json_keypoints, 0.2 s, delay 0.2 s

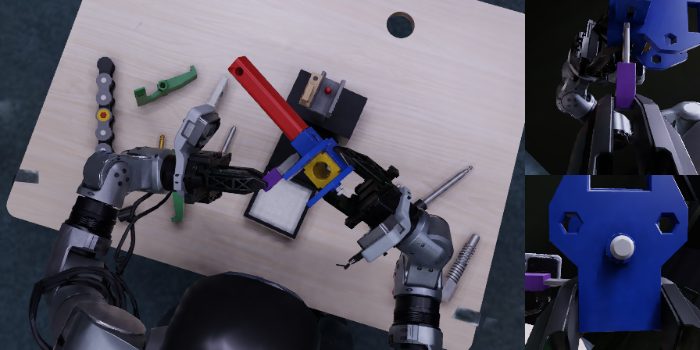R 271 -17 327, 22 89 41, 69 -44 57, 40. L 231 53 282, 14 -92 35, -46 25 85, 11. Camera 112 11 1082, 16 5 -99, 32 -95 0
{"right": {"points": [244.1, -123.1, 278.3, 249.7, -3.8, 310.3, 291.3, -30.0, 344.6]}, "left": {"points": [213.7, 164.0, 240.0, 223.5, 57.1, 295.8, 238.1, 49.1, 269.0]}}

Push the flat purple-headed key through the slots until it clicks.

{"right": {"points": [244.0, -123.0, 278.4, 263.4, -12.5, 321.9, 277.3, -21.2, 333.3]}, "left": {"points": [217.0, 160.6, 237.8, 230.4, 54.6, 293.3, 239.7, 48.9, 276.6]}}
